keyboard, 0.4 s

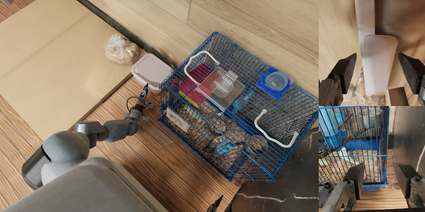R 265 837 -79, 60 42 68, 75 0 -66, 40. L -79 1114 571, 31 6 95, -4 100 -5, 58. Camera 1197, 0 93 36, 100 0 0

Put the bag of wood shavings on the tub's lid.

R> x1 L> a17 r8 s34 k1 q1 l2
